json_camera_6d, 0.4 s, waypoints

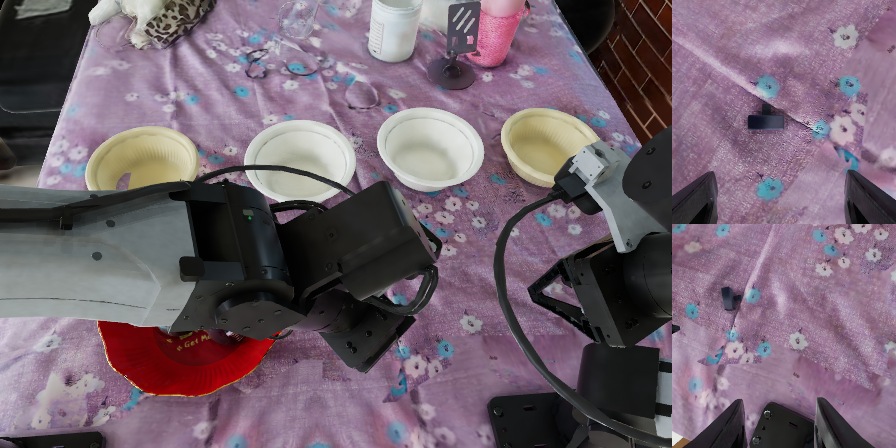R 194 53 414, -34 18 92, 86 -33 38, 37. L 35 88 493, 38 24 89, 64 63 -44, 64. Camera 557, 4 -56 -83
{"right": {"position": [0.194, 0.053, 0.414], "rotation": [-0.377, -0.925, 0.043, 0.863, -0.334, 0.379], "gripper": 0.037}, "left": {"position": [0.035, 0.088, 0.493], "rotation": [0.666, -0.742, -0.080, 0.644, 0.626, -0.440], "gripper": 0.064}}

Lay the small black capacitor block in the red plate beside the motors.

{"right": {"position": [0.198, 0.057, 0.422], "rotation": [-0.396, -0.916, 0.060, 0.866, -0.351, 0.357], "gripper": 0.036}, "left": {"position": [0.026, 0.095, 0.510], "rotation": [0.689, -0.721, -0.069, 0.642, 0.652, -0.403], "gripper": 0.064}}
